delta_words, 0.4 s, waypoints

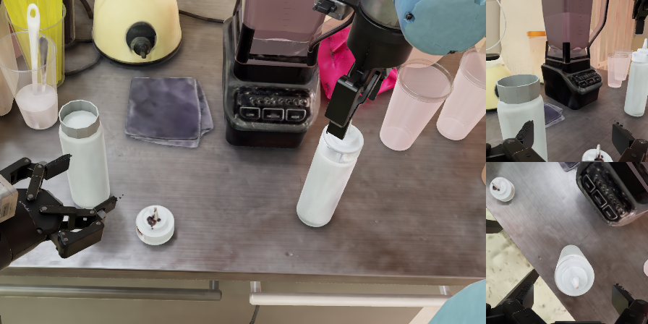R 212 552 520, 0 100 -2, 58 1 81, 87. L -128 651 453, 60 26 75, 78 3 -63, 87. Camera 801, 9 79 61, 99 -12 0

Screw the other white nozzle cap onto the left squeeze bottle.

R right 0 tipaway 0 open 1 L left 72 down 4 away 5 tipnear 1 ccw 5 tipright 2 open 1
